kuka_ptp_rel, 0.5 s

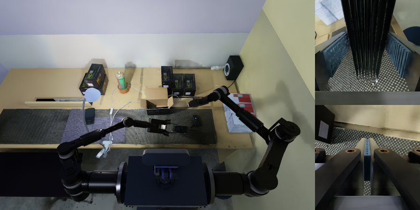R joints -5 52 -73 89 59 24, 603 -207 146, 36 27 -89, 21 -95 -21, 0. L joints 24 54 -90 58 -30 -90, 399 -81 167, 10 -86 -50, -90 13 -41, 50. Camera -106 18 1300, 53 2 -85, 1 -100 -2

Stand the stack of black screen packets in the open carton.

L: PTP_REL {A1 -5.40, A2 1.63, A3 -0.35, A4 9.16, A5 -3.15, A6 6.26}
L: GRIP(39.7)
